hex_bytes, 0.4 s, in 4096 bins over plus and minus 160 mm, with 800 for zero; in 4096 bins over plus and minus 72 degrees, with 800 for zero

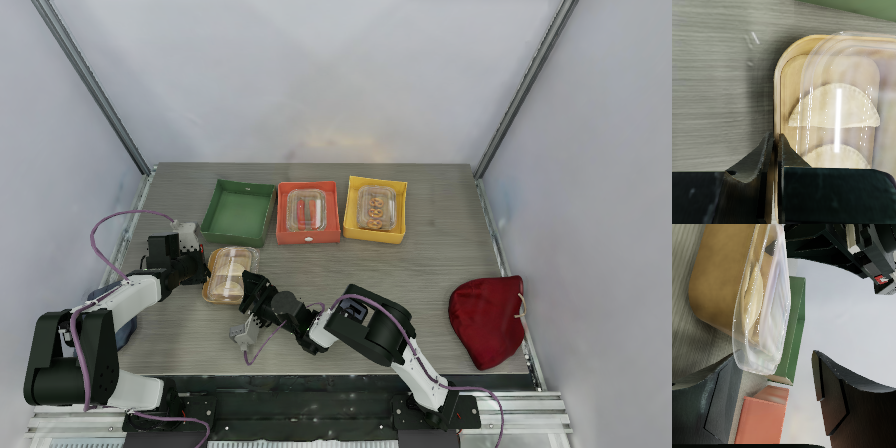R -204 874 391, -86 22 47, -19 -98 10, 55. L -333 899 435, 16 76 63, 98 -20 0, 3. Camera 940, 2 83 56, 100 -3 0

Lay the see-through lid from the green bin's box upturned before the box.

8027FB7FC7FA8017FDF3A800800800800800800FFF
